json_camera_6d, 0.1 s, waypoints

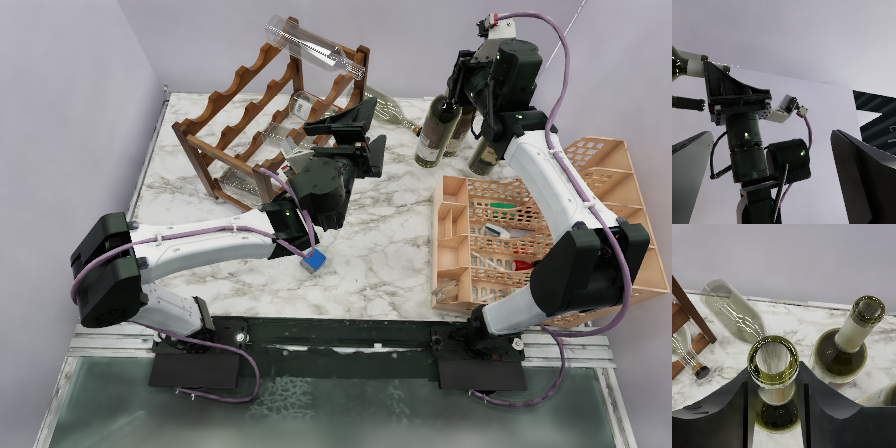R 256 -306 762, -13 -74 66, 99 -10 8, 28. L 62 -173 627, 24 -89 38, -29 -44 -85, 87. Camera 843, 2 -47 -88
{"right": {"position": [0.256, -0.306, 0.762], "rotation": [-0.008, -0.662, -0.749, 0.991, -0.104, 0.082], "gripper": 0.028}, "left": {"position": [0.062, -0.173, 0.627], "rotation": [-0.927, -0.092, 0.365, -0.291, -0.438, -0.850], "gripper": 0.087}}

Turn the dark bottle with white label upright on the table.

{"right": {"position": [0.256, -0.306, 0.762], "rotation": [-0.013, -0.665, -0.746, 0.991, -0.106, 0.076], "gripper": 0.000}, "left": {"position": [0.067, -0.156, 0.647], "rotation": [-0.935, -0.132, 0.330, -0.228, -0.489, -0.842], "gripper": 0.087}}
